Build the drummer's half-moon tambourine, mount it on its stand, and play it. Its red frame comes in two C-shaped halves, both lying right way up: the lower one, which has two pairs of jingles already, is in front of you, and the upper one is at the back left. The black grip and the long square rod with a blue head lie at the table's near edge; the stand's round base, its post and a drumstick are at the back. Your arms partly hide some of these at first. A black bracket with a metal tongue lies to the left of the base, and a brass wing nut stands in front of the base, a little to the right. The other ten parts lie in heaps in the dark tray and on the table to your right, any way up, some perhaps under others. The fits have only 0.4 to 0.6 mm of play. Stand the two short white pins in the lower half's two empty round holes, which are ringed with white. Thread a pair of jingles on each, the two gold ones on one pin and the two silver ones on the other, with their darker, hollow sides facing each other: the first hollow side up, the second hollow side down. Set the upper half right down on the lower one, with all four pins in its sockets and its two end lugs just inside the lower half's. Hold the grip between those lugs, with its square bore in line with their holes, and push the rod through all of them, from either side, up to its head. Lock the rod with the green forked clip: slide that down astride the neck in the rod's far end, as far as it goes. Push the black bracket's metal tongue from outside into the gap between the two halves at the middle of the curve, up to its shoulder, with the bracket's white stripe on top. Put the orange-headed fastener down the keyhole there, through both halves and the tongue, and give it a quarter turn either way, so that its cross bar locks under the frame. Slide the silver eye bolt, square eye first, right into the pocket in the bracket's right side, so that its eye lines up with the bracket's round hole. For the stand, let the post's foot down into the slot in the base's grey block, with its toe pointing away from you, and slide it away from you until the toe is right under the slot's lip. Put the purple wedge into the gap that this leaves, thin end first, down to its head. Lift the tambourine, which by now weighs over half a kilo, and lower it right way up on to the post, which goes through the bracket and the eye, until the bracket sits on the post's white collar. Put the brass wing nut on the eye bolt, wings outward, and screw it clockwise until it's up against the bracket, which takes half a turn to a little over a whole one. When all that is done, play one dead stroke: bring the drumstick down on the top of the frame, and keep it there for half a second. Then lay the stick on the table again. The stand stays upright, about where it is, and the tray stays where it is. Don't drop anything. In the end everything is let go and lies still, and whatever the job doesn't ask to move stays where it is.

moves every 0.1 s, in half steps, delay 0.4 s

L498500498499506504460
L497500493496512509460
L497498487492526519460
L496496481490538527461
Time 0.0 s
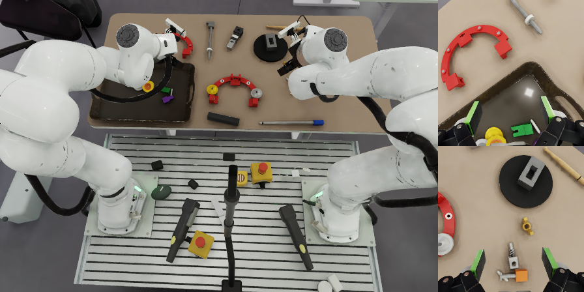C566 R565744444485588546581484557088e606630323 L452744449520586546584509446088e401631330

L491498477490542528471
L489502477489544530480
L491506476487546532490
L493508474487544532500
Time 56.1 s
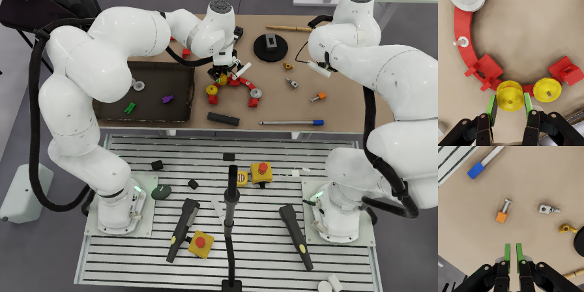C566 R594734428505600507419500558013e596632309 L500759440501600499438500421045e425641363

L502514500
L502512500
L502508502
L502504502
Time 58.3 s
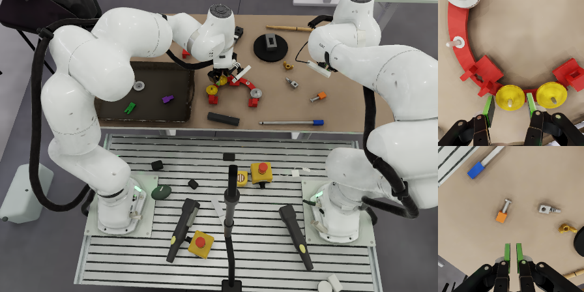C566 R594734428505600507419500558013e596632309 L500763440501600500438501421053e425642364

L415470494502504502500
L391488493502504502500
L391490491
L395494492500504500500
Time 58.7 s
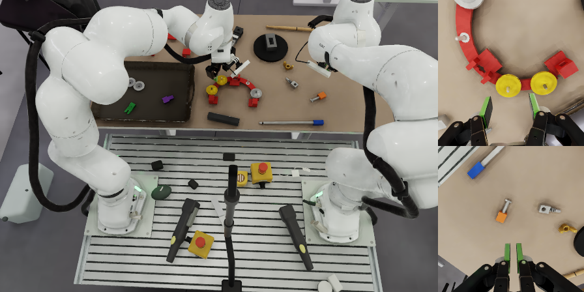C566 R594734428505600507419500558013e596632309 L497754440500600500437500422060e422639360

L393498493
L393502493500504500500
L395504494
L395508494500504498500
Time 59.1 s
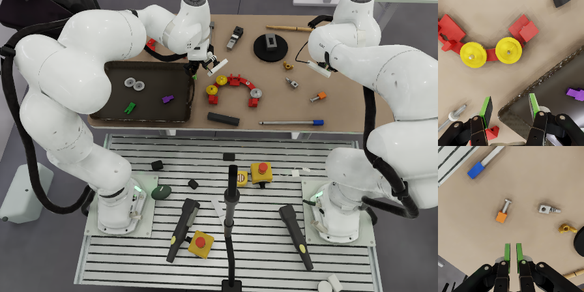C566 R594734428505600507419500558013e596632309 L475751439498600500435499424060e414634350

L395510492
L395512492500504498500
L397514494
L395522496500504498500
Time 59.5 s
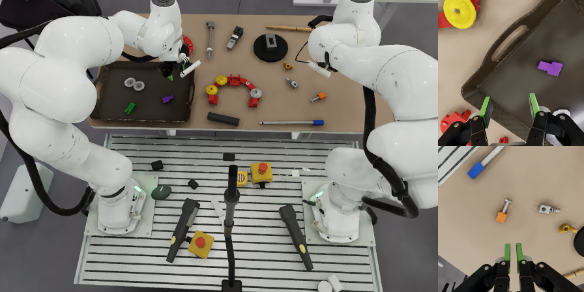C566 R594734428505600507419500558013e596632309 L452751438498600500433498426060e408632342

L397526494
L421524495500504498500
L446516496
L478508499
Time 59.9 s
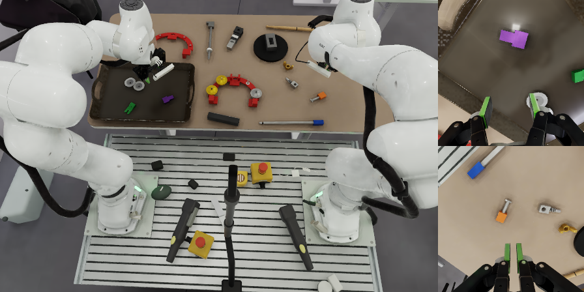C566 R594734428505600507419500558013e596632309 L430754437499600499432499427060e403631336

L492502500
hold
hold
hold
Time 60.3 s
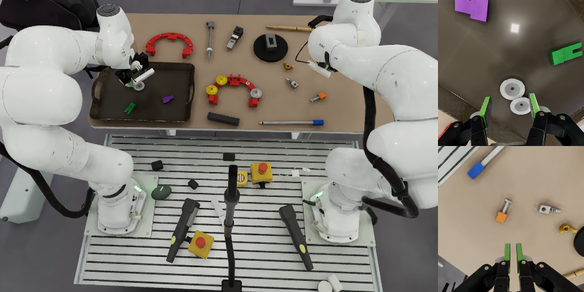C566 R594734428505600507419500558013e596632309 L415759436500600499430500429060e401631335

hold
L500512500
L500522500
L500530500
L500524502
L500518502
L500514500
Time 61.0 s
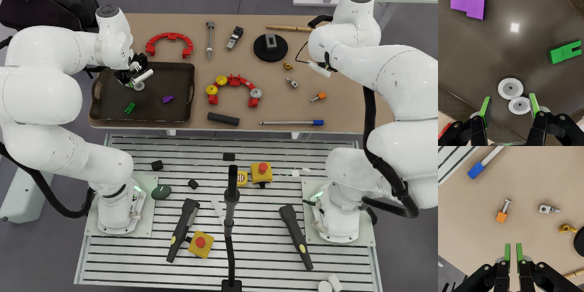C566 R594734428505600507419500558013e596632309 L415760436500600499430500429060e401631336

L500514500
L500514500
L500514500
L502512500
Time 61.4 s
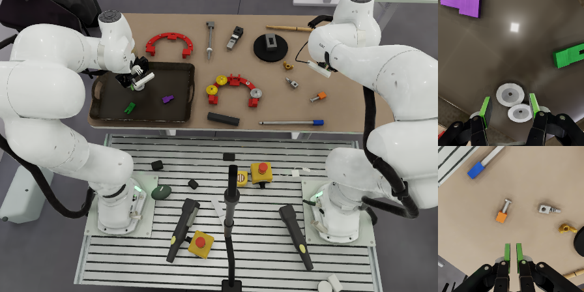C566 R594734428505600507419500558013e596632309 L415764436500600499430499429060e401632339

L502508500
hold
L500502500500498498460
L500502500500498498460
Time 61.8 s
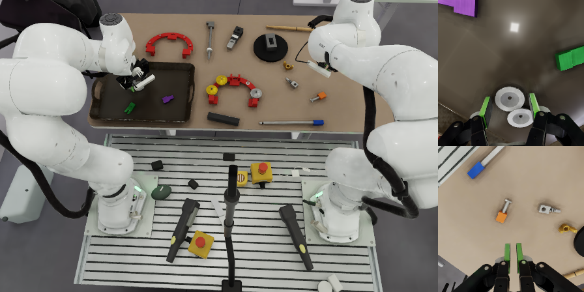C566 R594734428505600507419500558013e596632309 L415767436500600499430499429060e402632341

L500502500500500498460
L502500500500500498460
L500500500500500500460
L500500500500500500460
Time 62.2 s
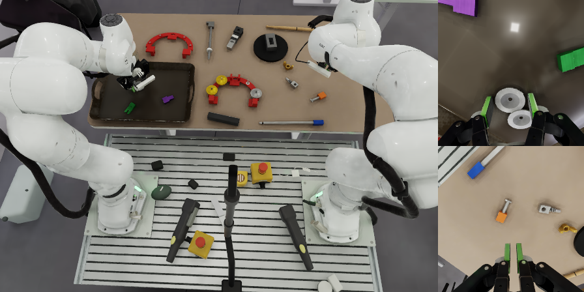C566 R594734428505600507419500558013e596632309 L415767436500600500430500428056e402632342

L500500500500500500460
hold
L500486500
L500470500
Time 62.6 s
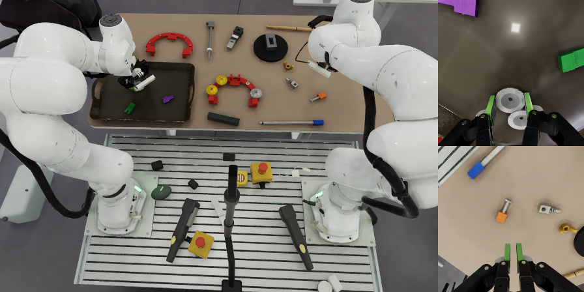C566 R594734428505600507419500558013e596632309 L415767436501600500430500428045e402632341

L523450499500494500490
L545442499500488502490
L586452500500482502490
L604464502498478502490
L616474501498478502490
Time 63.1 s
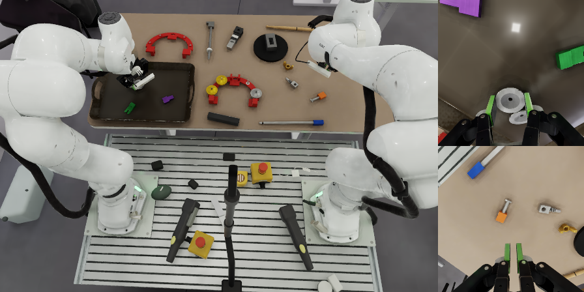C566 R594734428505600507419500558013e596632309 L415764436501600500431501428045e402632339

L614476504500478502490
L612478504500480500490
L612480502500480500490
L614482504500480502490
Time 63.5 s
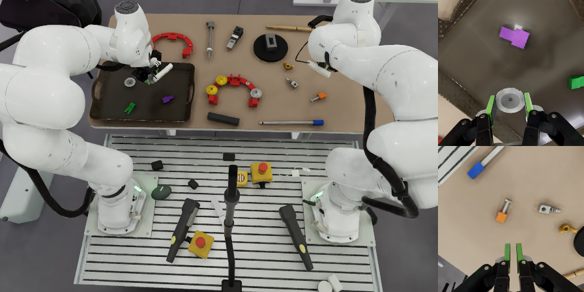C566 R594734428505600507419500558013e596632309 L434754436500600500442500419045e403631336

L616484504500482502490
L613486506500482502490
L611486506500482500490
L613488506500482502490
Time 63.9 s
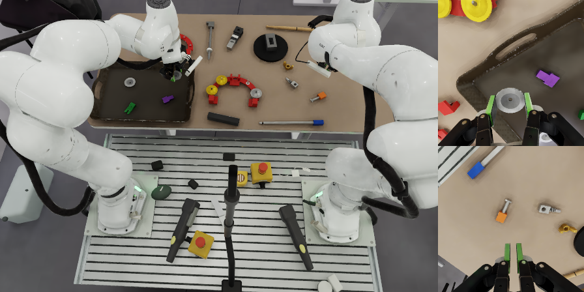C566 R594734428505600507419500558013e596632309 L458750436500600500455500411045e408632341

L616490504500482502490
L615494506500480502490
L615496506500480500490
L613498506498478500490
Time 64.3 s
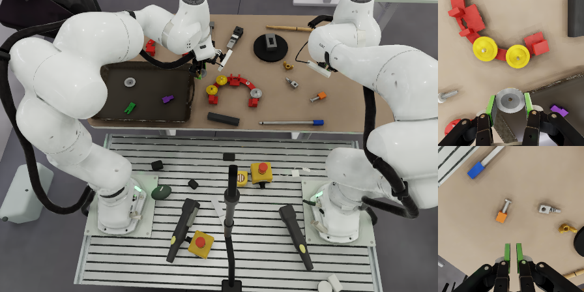C566 R594734428505600507419500558013e596632309 L483748437500600500467501405045e415634350

L615502506498476500490
L597504507500480502490
L579506505500482502490
L536500506500490502490
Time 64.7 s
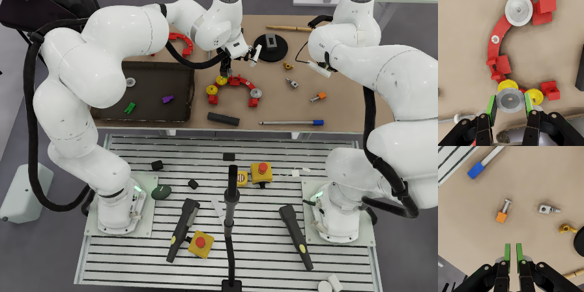C566 R594734428505600507419500558013e596632309 L508747437501600500482500402045e424640360

L505496505
L491494502
L496494499
hold
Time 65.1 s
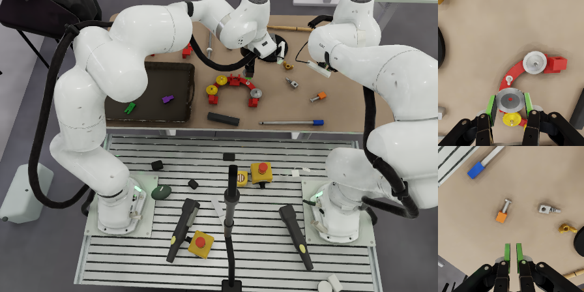C566 R594734428505600507419500558013e596632309 L526748437501600499496499400045e434647368

hold
hold
L500508500
L500518500
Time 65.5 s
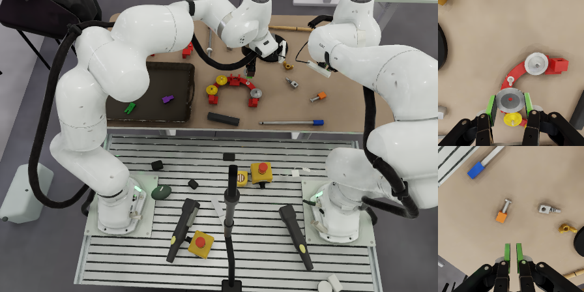C566 R594734428505600507419500558013e596632309 L527748438500600499497499400045e435648369

L502538502
L501546504
L501534504
L502520502
L502514502
L502516500
L502514502
